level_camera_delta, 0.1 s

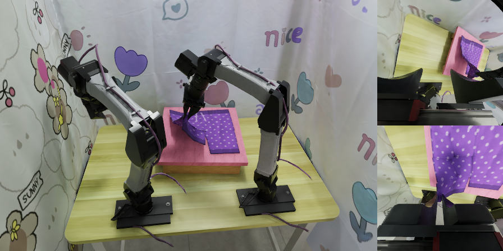R -6 582 745, -29 92 25, 95 30 1, 12. L -267 538 718, 8 72 69, 90 -35 25, 80. Camera 841, 0 65 76, 100 0 0

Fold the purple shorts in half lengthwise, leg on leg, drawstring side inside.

R545465499498496512488 L500500500500500500501
